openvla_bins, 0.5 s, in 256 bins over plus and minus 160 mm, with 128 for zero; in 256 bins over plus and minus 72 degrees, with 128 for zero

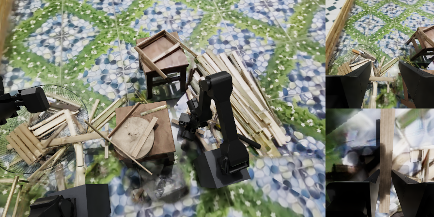R 156 108 999, -14 33 94, 38 -85 35, 17. L -405 -33 498, -16 -36 92, 98 -18 9, 50. Camera 1007, 0 -40 -92

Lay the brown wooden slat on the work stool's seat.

140 83 28 138 131 158 0 162 151 123 120 133 135 149
